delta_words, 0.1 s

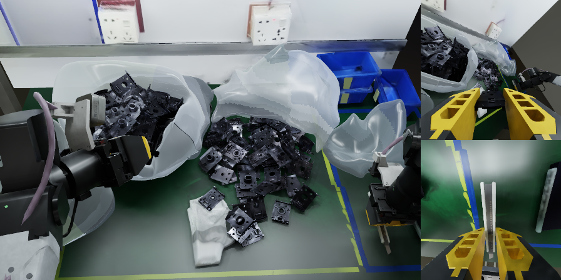R 347 726 409, -8 100 5, 100 8 0, 15. L -121 489 405, 57 37 73, 77 -56 -32, 36. Camera 776, 0 76 65, 100 0 0

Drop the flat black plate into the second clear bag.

R right 23 down 24 near 12 tipnear 3 ccw 2 tipright 5 close 15 L left 37 down 21 away 6 cw 1 tipleft 8 close 36
